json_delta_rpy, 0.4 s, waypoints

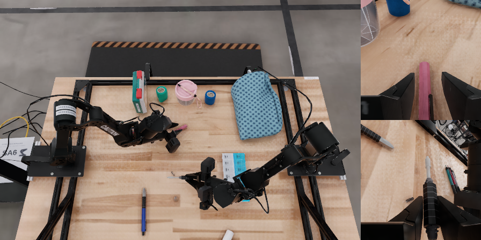R -86 -14 90, 36 86 -38, 74 -1 67, 13. L 132 29 38, 42 -74 -52, -86 -51 4, 25. Camera -305 5 1044, 43 1 -90, 0 -100 -1

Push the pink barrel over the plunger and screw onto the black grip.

{"right": {"grip": 0.00}, "left": {"position": {"x": 11.4, "y": -11.4, "z": -23.8}, "rotation": {"roll": 0.6, "pitch": -0.3, "yaw": 0.3}}}
